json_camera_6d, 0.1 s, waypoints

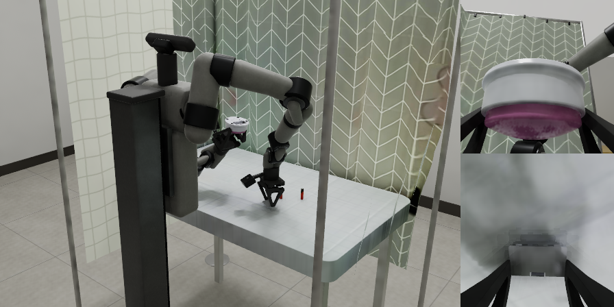R 144 171 1867, -1 94 34, -34 -32 88, 49. L 24 -90 1866, 47 -56 -68, -70 23 -67, 79. Camera 824, 0 -94 -34
{"right": {"position": [0.144, 0.171, 1.867], "rotation": [-0.940, 0.110, -0.323, -0.341, -0.319, 0.884], "gripper": 0.049}, "left": {"position": [0.024, -0.090, 1.866], "rotation": [-0.536, -0.794, 0.287, -0.701, 0.230, -0.675], "gripper": 0.079}}

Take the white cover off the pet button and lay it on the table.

{"right": {"position": [0.143, 0.176, 1.866], "rotation": [-0.943, 0.104, -0.317, -0.334, -0.311, 0.890], "gripper": 0.065}, "left": {"position": [0.025, -0.093, 1.868], "rotation": [-0.536, -0.793, 0.291, -0.701, 0.226, -0.676], "gripper": 0.066}}
